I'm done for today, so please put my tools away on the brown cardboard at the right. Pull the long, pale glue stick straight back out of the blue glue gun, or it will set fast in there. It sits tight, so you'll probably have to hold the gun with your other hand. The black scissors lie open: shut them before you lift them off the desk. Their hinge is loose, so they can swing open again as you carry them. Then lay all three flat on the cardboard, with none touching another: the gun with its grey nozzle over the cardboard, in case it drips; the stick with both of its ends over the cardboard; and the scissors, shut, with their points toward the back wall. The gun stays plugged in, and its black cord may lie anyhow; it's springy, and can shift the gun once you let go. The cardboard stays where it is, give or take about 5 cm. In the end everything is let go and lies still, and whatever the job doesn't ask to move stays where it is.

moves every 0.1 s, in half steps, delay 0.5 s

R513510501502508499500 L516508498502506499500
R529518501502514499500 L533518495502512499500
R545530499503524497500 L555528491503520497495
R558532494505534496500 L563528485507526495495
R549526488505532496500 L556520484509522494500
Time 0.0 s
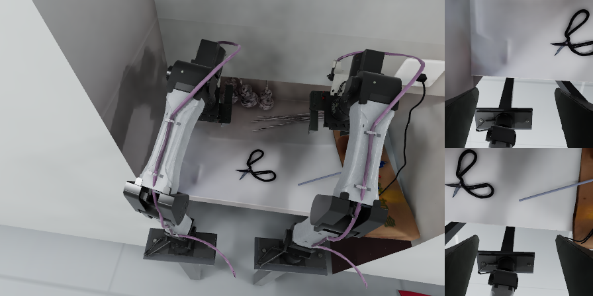C557 R577649361502589545600501494087 L493648368505588548600500491087

R551524488505534496495 L557520481509524494495
R555526491507536495495 L562524483509526494495
R556526490507536495500 L562526483507526495500
R556528490505536496500 L562528483505526496495
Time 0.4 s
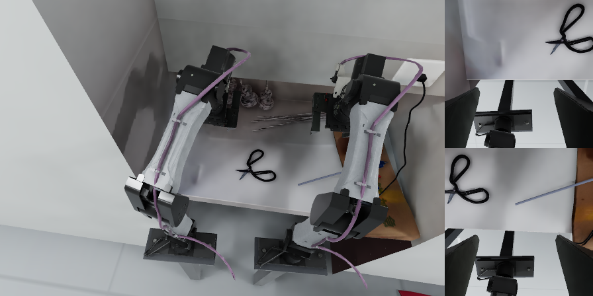C557 R583655363507589545599500485087 L501654368510588547598500481083

R558530489507538495500 L567530484507528495495
R556528490507536495500 L562526483507528495500
R556528488505538496495 L562528483507530495500
R558528489507538495495 L565528484507532495500
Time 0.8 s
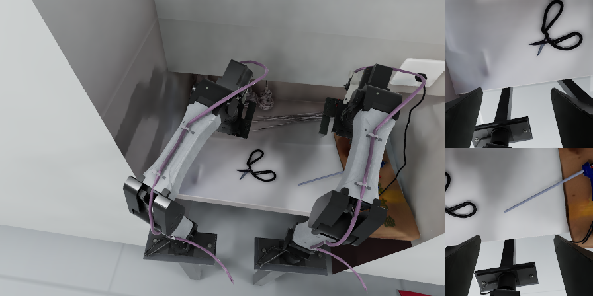C557 R592661363517588545595498469083 L512660366518586547594498467078

R556528490505536496500 L562528483507532495500
R558532489503538497500 L565532484506532498492
R562536492505538496500 L569536485506532498492
R560542493503538497500 L566538486504532498495
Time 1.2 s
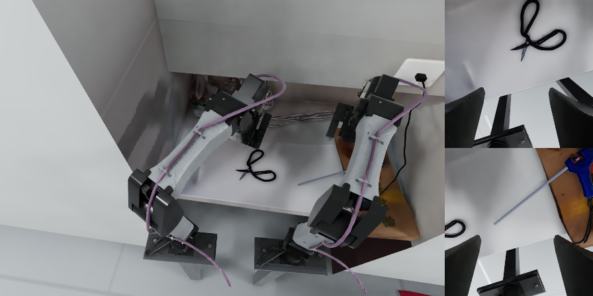C557 R601667363526586543588497453081 L524667364527584546589497454074

R559546491499538498500 L566544486503532501495
R562544492501540497500 L568544487504534500495
R559542491501538497500 L567542485504532500500
R560544488502540499493 L567544484504534500500
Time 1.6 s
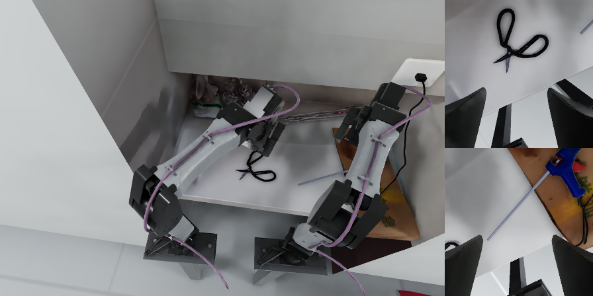C557 R611672363537583541578496438079 L535672362538581545580496441066

R562544492503540497494 L569544485504534498500
R559542491503538497500 L565542484504532500500
R558544489501540497500 L565544484504534500492
R562544488503542497500 L569544485504536500492
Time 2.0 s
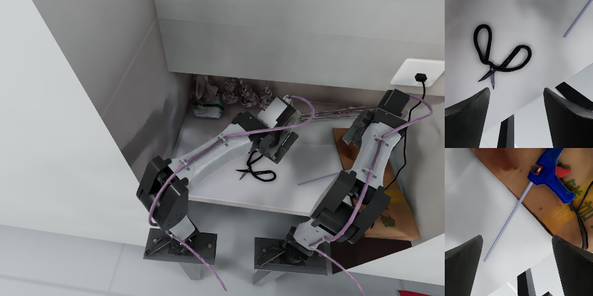C557 R620679363545582535566496425079 L547679360545580540570496429061

R560542488503540497500 L567542484504534500495
R563546491503538497500 L567542484504534498495
R568550498503538497500 L572534486507534495495
R570552502503536497500 L573532488507534495500
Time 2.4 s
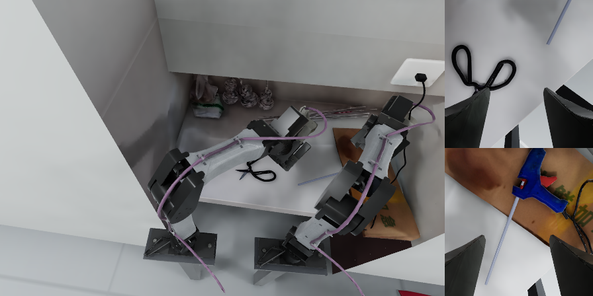C557 R629685363552581528552496415073 L558685358552578534558496419058

R573546514503530497495 L573538488507534497500
R578534527506524493495 L575538493507532495500
R576522532507520491500 L573530498508528493500
R558514526505514491500 L560528504508522493500
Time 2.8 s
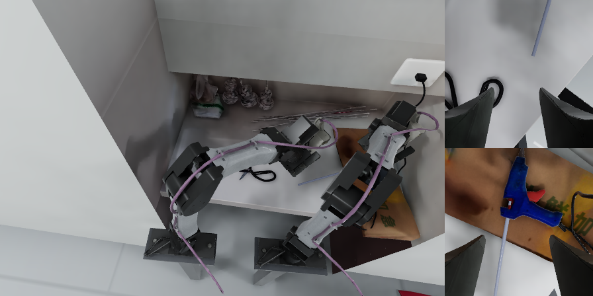C557 R639693363557580520537497407073 L569693356558577527545497411049

R544504519504510494500 L548524506506516493500
R537496515504508494500 L540520508506512493500
R534492514504508494500 L535514507504510494500
R531494511504506494500 L533510506504508494500
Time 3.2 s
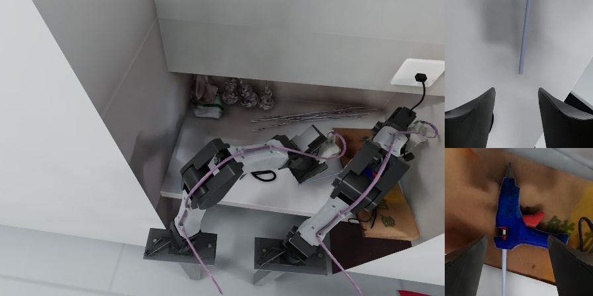C557 R648704366558580513526496403068 L578704354560578519532498405049

R526492506504506494500 L528502506504508494500
R523490504504506494500 L526498506504506494500
R521486504504506494500 L526496506504506494500
R521486504504506494500 L526500506504506494500
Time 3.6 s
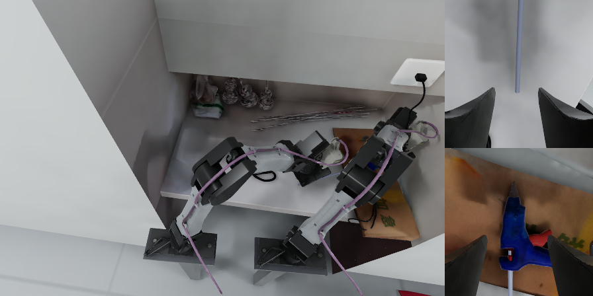C557 R652707369559580512524496403068 L583710355562577516528498404049

R521486504504506494500 L526502506504506494500
R520488502504506494500 L526502506504506494500
R516490502502504495500 L524498505504506494500
R509496501 L521494504504506494500
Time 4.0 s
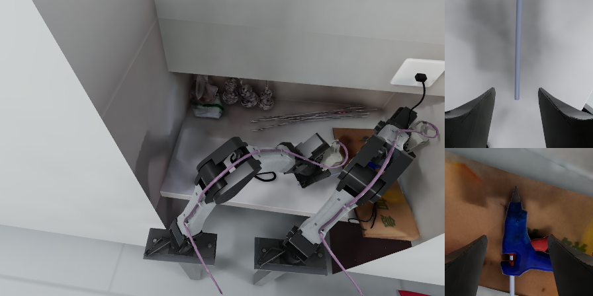C557 R652707369559580511524496403068 L584713355562577516527498404049

R504498500 L519488503504506494500
L519488503505506496500
L517490504505506496500
L517488504505506496500
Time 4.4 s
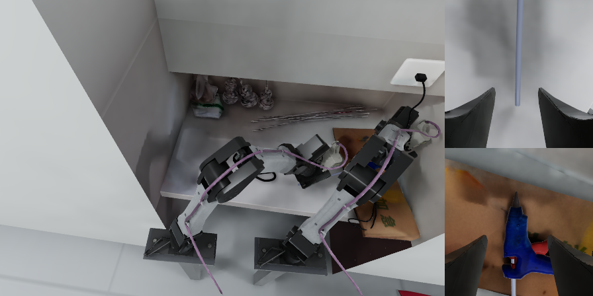C557 R654706370560579512522497402068 L585716355562577516527498404049

L514490503503504497500
L512490504
L507494501
hold
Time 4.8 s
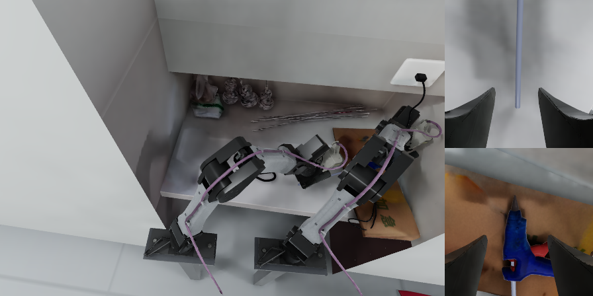C557 R655706370561578511521497402068 L585716355563576516526499403049

hold
hold
R497506499 L499506498
R494512496 L499510498
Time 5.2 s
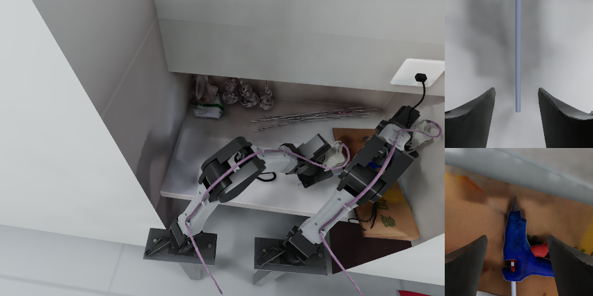C557 R655706370561578511521497402068 L587714356564575516524499403049

R491514495499502503500 L499512498
R487524490 L494518496
R485530489 L491520495
R484532487495502504500 L489522494
R484536487495502504500 L484530492
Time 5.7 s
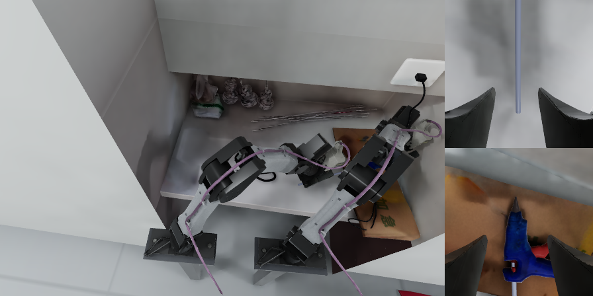C557 R656705370562577512521498402068 L588714356564575516524500403049

R485536489495500504500 L481536490
R485536489496500506500 L478538489496500506500
R485538489494500507500 L478538489496500506500
R485538491494500507500 L478538489496500506500
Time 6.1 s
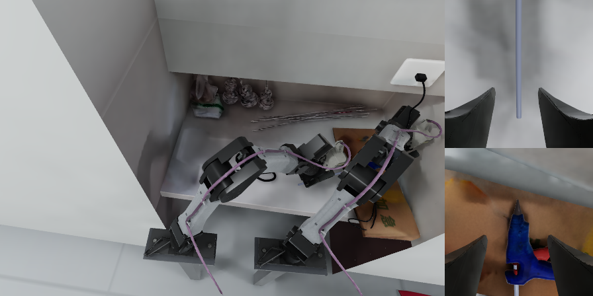C557 R656706370563577512521499402068 L589714356566573516524500403049

R485536491496500506500 L478536489496500506500
R485536491495500504500 L478536489497500508500
R485538491495500504500 L478536489497500508500
R485538491496500506500 L479534491496500506500
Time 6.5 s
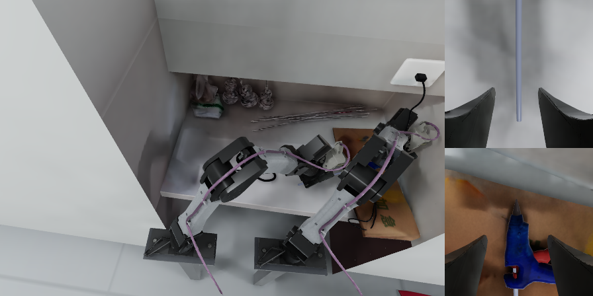C557 R656708370563577512520499402068 L589716356567573517524500403049

R485538489494500507500 L479536491496498506500
R485538491494500507500 L479538491496498506500
R485536491496500506500 L477538492497498508500
R485532489496500506500 L477538490497498508500
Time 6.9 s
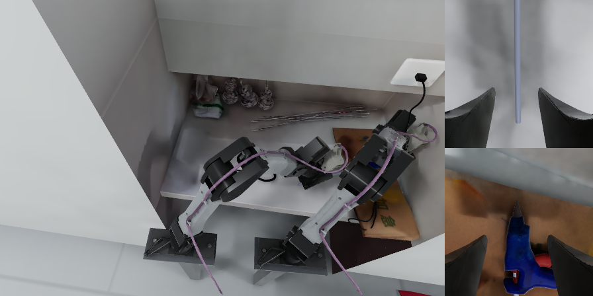C557 R656711371563576512520499402068 L589718356567573516524500403049

R485526489496500506500 L479540491497498508500
R485522489495500504500 L479540491496498506500
R485522491495500504500 L479542491497498508500
R485522489496500506500 L477542490497498508500
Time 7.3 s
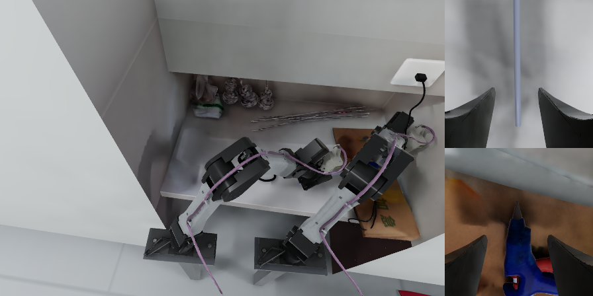C557 R656713371563577512520499402068 L589720356567573516523500403049

R485522489496498506500 L477548490495498509500
R500500500500500500500 L500500500500500500500
R500500500500500500500 L500500500
R501496502
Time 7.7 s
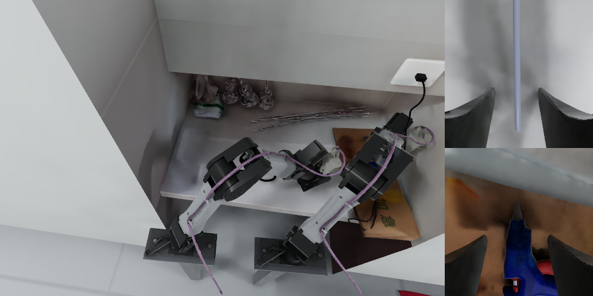C557 R656714371563577512520499402068 L589722356567572516523500403049

R501496502
R503496501 L495504498
R501496502 L495504498
R501496502 L497504499
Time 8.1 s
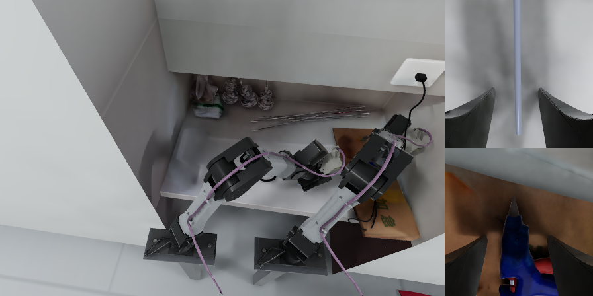C557 R655716370562578511520498402068 L590722357568571517523501403049

R501496502
R503496501
R503496501
R501496502502500499460 L498502501500500500460
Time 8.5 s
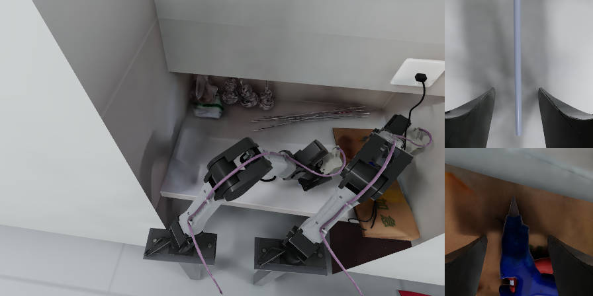C557 R655716370562578511520498402068 L590722357568571517523501403049

R501496502502500499460 L498502501500500500460
R501496502500500500460 L498502501500500500470
R499498503500500500465 L498502501500498500492
R502498504502500499465 L498502501500500500495
R501498502502500499465 L498502501500500500495
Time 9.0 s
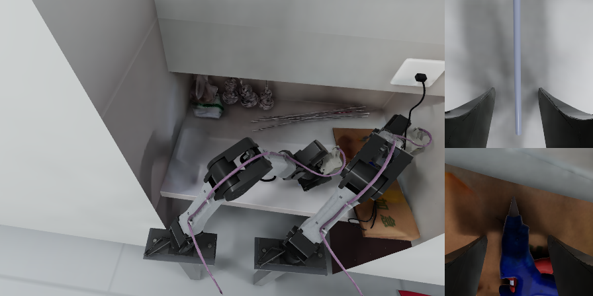C557 R655716370562578511520498402050 L590722356568571516523500403030

L498502501500500500495
hold
hold
hold
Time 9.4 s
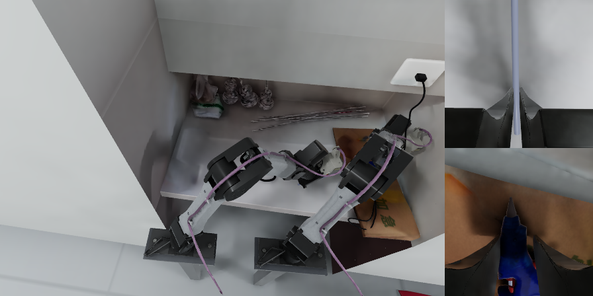C557 R655716369562578510520498402036 L590722356568571516523500403006

hold
R499490503 L499494498
R499482503 L499486498
R501474502 L497478497
R502466504 L497470497
R502462504 L490466496
R505456507 L485462495
R508452510 L475460493
R511448511505498496490 L468460489
R516446513506498493490 L456460488
R519442516507498491490 L452462487502502495495
R516448513506498493490 L450466488502502495495
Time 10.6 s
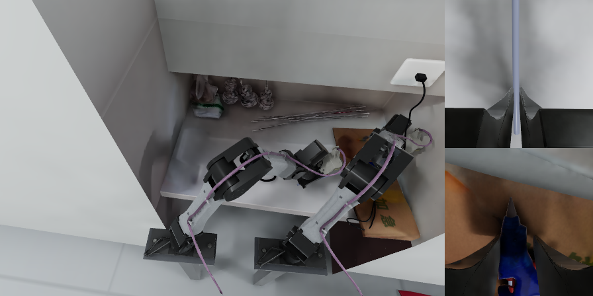C557 R655716368561579509519496402036 L589721356567573516523500403006

R515452509504498494490 L451468486502504495495
R515456509506498493490 L468470489503504492495
R513462505504498494490 L472468496503502492495
R510464503 L470468499503500492495
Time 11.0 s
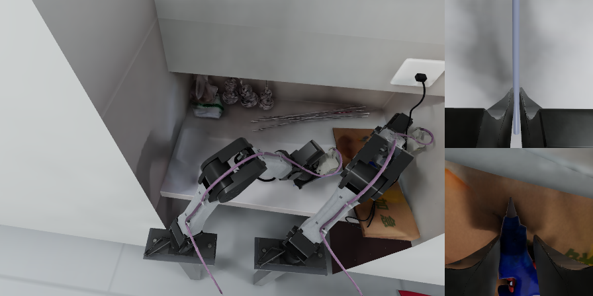C557 R655714369560580509519496402036 L583720354566573516524500403006

R512464502502500495490 L468470500503498492495
R512462502502500495490 L473470502503498492495
R512462504502500495490 L479470502503498492495
R512468502502500495490 L479472502504498494495
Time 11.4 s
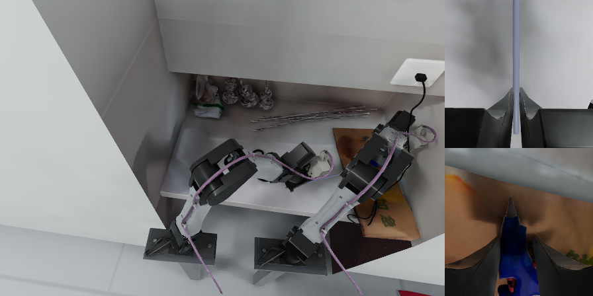C557 R655712370560579510520497402036 L577720351566573515522500402006

R509472501 L479472502504498494495
R508474499 L480472504504498494495
R509476501 L480472504503498492495
R504482500 L487472505503498492495
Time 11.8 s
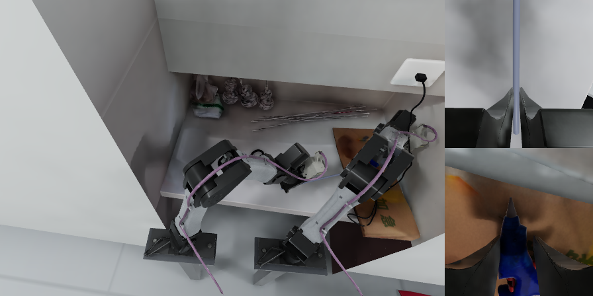C557 R656711370560579510519498402036 L572719350566573515522500402006

R502486499 L491472506501500493495
R502490499 L496474506502500495495
R502494499 L496474506504500494495
L496472506504498494495
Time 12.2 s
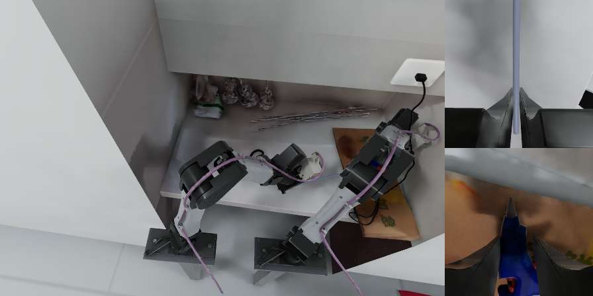C557 R657709370561579510519498402036 L570719350566573515522500403006

L496474506502498495495
L498478505
L496490502
L497498497
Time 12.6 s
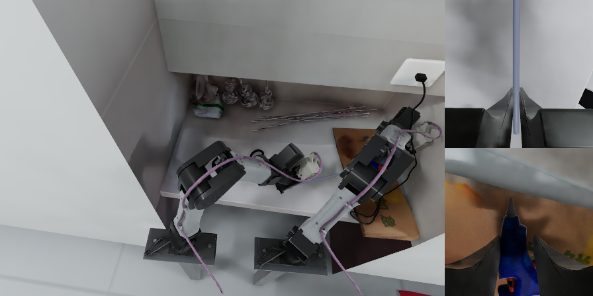C557 R657708371562578511519499402036 L569719350567573515522500402006

hold
hold
hold
hold
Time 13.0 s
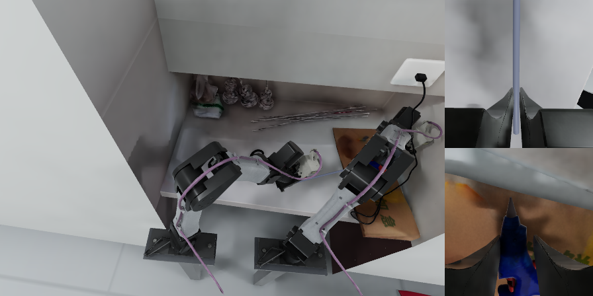C557 R657708371562578511520498402036 L569716351568571516522501403006

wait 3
R497502488500492500490 L500500500494496496495
R496502476500484500490 L501498502489492494495
R489506453498470501490 L502494504478486488495
R478520436495460504490 L504490505470482484495
R470530428492450507490 L505488502464480480495
R467534429491444510490 L506488500461478479495
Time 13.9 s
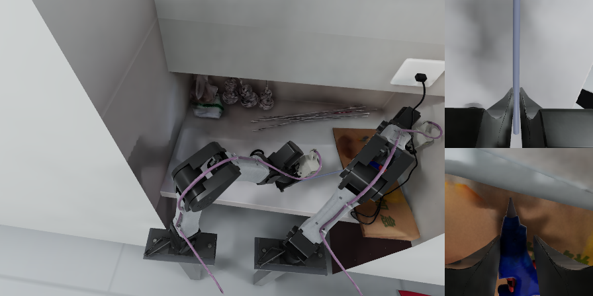C557 R657707370562578511520498402036 L569716350568571516522500403006

R465534435491438510490 L506488498459478478495
R464532437492436507490 L505488496457478479495
R463536446496438506490 L507488495457478479495
R465538456499442507490 L507490495460480482495
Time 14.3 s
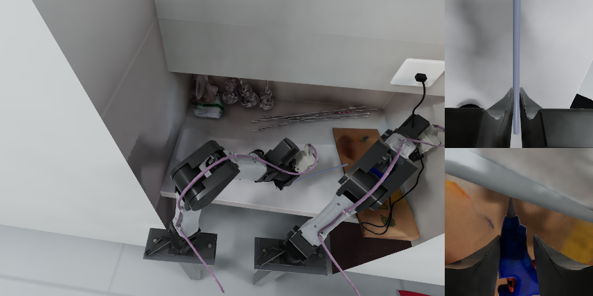C557 R658704360563575520532498405036 L568715352571569513531487406006

R467540472499452507490 L506494493466486486495
R468546491500464506490 L505498496469486487495
R471550503501474508490 L506500498473488487495
R473552507501482508490 L503504497474488489495
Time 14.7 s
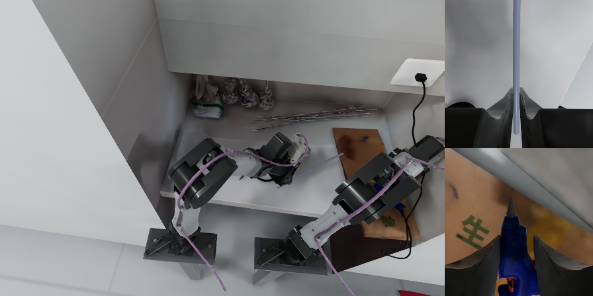C557 R656705347556577530554494416036 L568713352577563510540465415006

R476552504502488510490 L501506497475490493495
R476552499502490510490 L501510497481494497495
R476550499501492513490 L502508499475490493495
R476546499501494513490 L503506501469484487495
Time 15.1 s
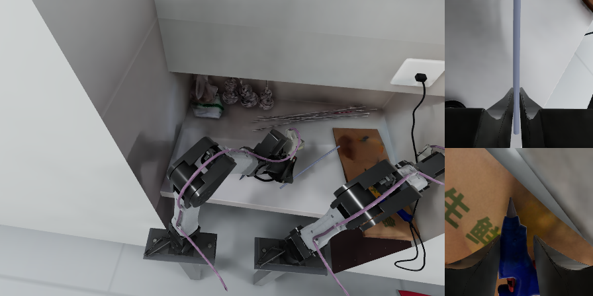C557 R655708342550578538567493426036 L569711353581558508543450425006

R475546502501494513490 L501508502459480484495
R475546502501494513490 L499512498453478485495
R475544502501496513490 L498514496452478487495
R479538502501496513490 L498516496450480488495
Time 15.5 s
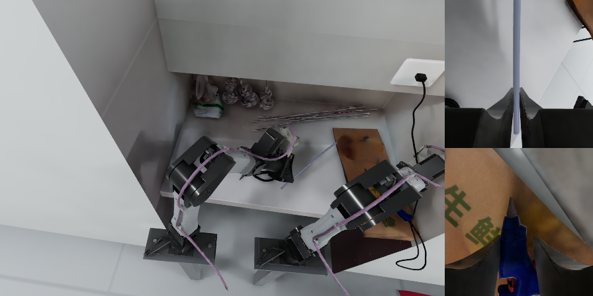C557 R655709342550577540569492428036 L569709352584554507543441432006

R487528501499498509490 L500516496457484490495
R494516500 L501518497463486494495
R498506501 L500520496473492498495
L499522498483496500495
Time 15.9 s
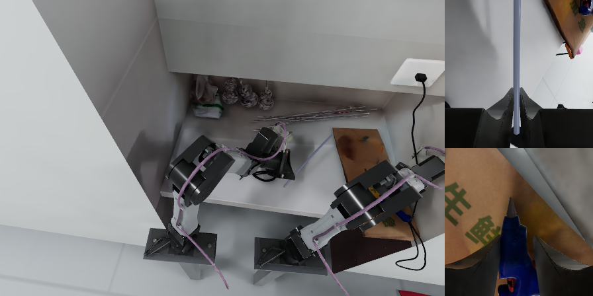C557 R654711342548577541570494429036 L569707354589546508543426447006

L500522500490498502495
L500524500493498503495
L500524500494500502495
L500524500
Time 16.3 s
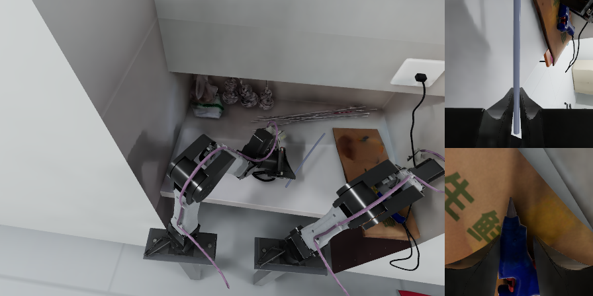C557 R652714342545579542571496430036 L569706353591541508541416464006

L498520501
L498510501
hold
hold
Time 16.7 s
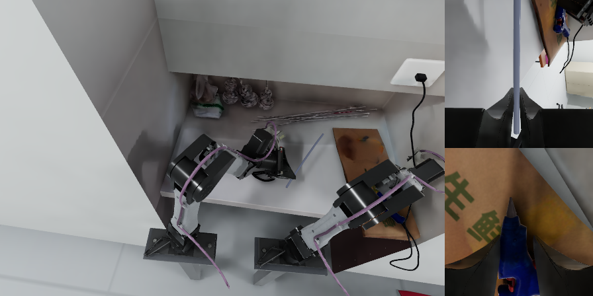C557 R652715342545579541571496430036 L569706353591541508541415467006

hold
hold
hold
hold
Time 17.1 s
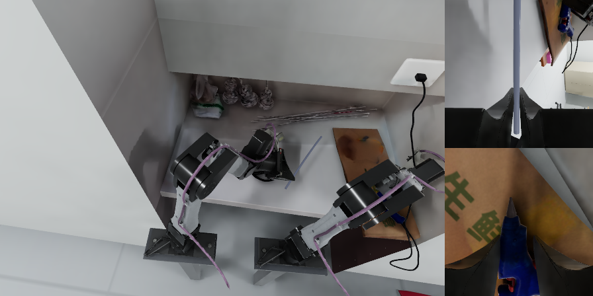C557 R652715342545579541571496430036 L569708353590542507542415468006

R500500500500500500531
R500500500500500500531
R500500500500500500526
hold
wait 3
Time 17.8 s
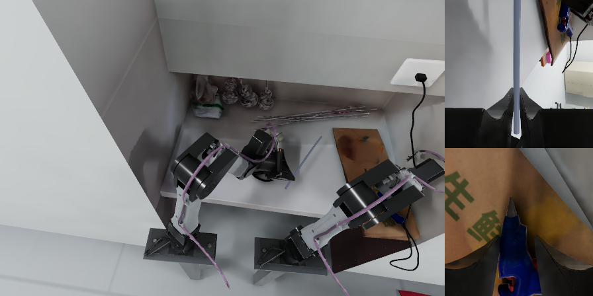C557 R652715342545579541571496430064 L569708353590542507542415468006

R505474502
R509450505
R514436507
R516430507503500492500
R503440501503500492500
R494446496505500491500
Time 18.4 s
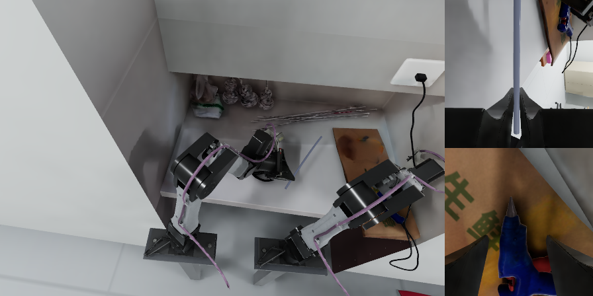C557 R651715342544580541571497430065 L569708353590542507542415468006

R476450505505500496500
R459460515505498502500
R439470525506498509500
R421474539505496513500
